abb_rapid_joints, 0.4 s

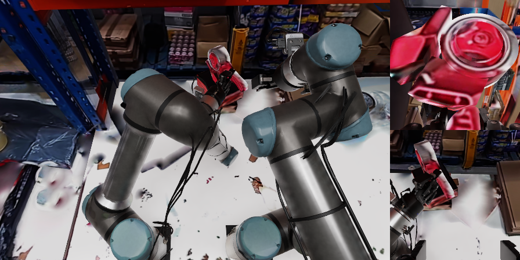R joints -71 -53 -111 -77 81 -165, 375 -238 428, 50 0 -86, 2 -100 1, 87. L joints 47 -50 116 -246 -81 89, 631 -164 229, 83 -55 0, 1 1 100, 39. Camera -103 -7 950, 54 0 -84, -2 -100 -1
T_ROB_R: MoveAbsJ [-71.4,-52.6,-111.5,-76.8,81.2,-164.8], vmax, fine, tool0;
T_ROB_R: g_MoveTo 87.3;
T_ROB_L: MoveAbsJ [47.1,-49.9,116.1,-245.8,-80.7,88.9], vmax, fine, tool0;
T_ROB_L: g_MoveTo 39.3;

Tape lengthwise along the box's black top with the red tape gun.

T_ROB_L: MoveAbsJ [42.4,-51.2,119.5,-247.6,-76.2,88.6], vmax, fine, tool0;
T_ROB_L: g_MoveTo 0.0;
